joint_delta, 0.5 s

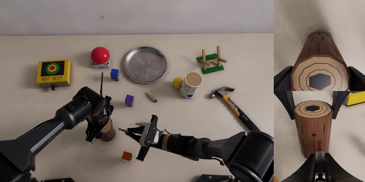R joints 41 102 -23 -24 -52 7, 200 25 101, 34 85 -39, 93 -37 1, 11. L joints -38 95 -61 -2 62 -105, 228 126 115, -1 -1 -100, 93 -36 0, 70. Camera 1 1 876, 43 0 -90, -2 -100 0

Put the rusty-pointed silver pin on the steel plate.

R461530404546585496489 L499501504503496499480
